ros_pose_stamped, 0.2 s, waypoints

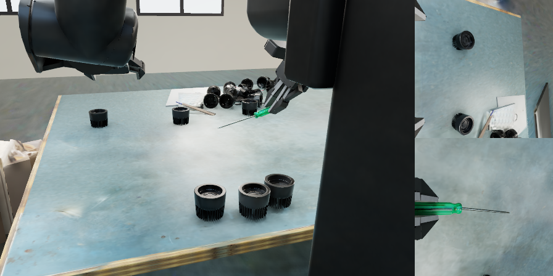R 404 -164 129, 33 39 -86, 91 12 40, 17. L 557 225 193, 79 -13 -60, -16 -99 0, 107. Camera -419 270 371, 90 -28 -34, -29 -96 1
right_pose: {position: {x: 0.4040, y: -0.1637, z: 0.1292}, orientation: {x: 0.607, y: 0.750, z: 0.263, w: 0.006}}
right_gripper: {position: 0.0169}
left_pose: {position: {x: 0.5575, y: 0.2245, z: 0.1933}, orientation: {x: 0.893, y: -0.072, z: 0.443, w: 0.038}}
left_gripper: {position: 0.1066}

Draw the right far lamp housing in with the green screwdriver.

right_pose: {position: {x: 0.4364, y: -0.1765, z: 0.1621}, orientation: {x: 0.579, y: 0.762, z: 0.276, w: 0.085}}
right_gripper: {position: 0.0000}
